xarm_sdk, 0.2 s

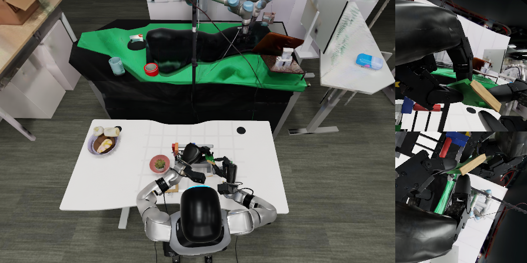R 296 -93 239, 60 80 5, 56 -45 70, 15, tips -8 76 126, 2 100 124, -44 50 62. L 327 -66 241, 21 -70 -68, -41 57 -72, 5, tips -13 -82 122, -11 -96 122, -52 -47 58. Camera -146 11 1138, 57 -3 -82, -7 -100 -1
right.set_servo_cartesian([295.7, -93.3, 239.2, 86.2, -45.8, 146.1])
right.set_gripper_position(125)
right.move_thumb(-8.1, 76.0, 126.0)
right.move_index(1.6, 100.4, 124.0)
right.move_middle(-43.7, 50.4, 62.0)
left.set_servo_cartesian([327.1, -66.1, 241.0, -133.5, -9.4, -154.1])
left.set_gripper_position(43)
left.move_thumb(-13.2, -81.9, 122.4)
left.move_index(-10.7, -95.9, 122.0)
left.move_middle(-51.6, -47.3, 58.4)

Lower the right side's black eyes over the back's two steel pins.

right.set_servo_cartesian([289.3, -103.0, 241.1, 86.0, -45.2, 146.2])
right.set_gripper_position(184)
right.move_thumb(-8.1, 76.4, 125.9)
right.move_index(1.7, 99.8, 123.8)
left.set_gripper_position(0)
left.move_index(-10.9, -96.5, 122.2)
